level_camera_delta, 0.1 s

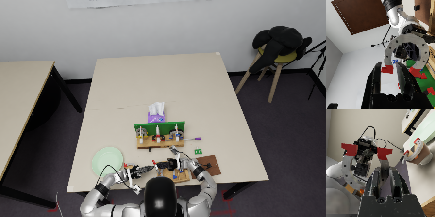R -45 1018 326, -98 -15 -15, -20 86 47, 13. L -67 960 299, 95 1 30, -9 96 26, 23. Camera 1150, -1 82 57, 100 1 0

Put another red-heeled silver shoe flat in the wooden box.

R502499499500500500487 L479499493501500501500
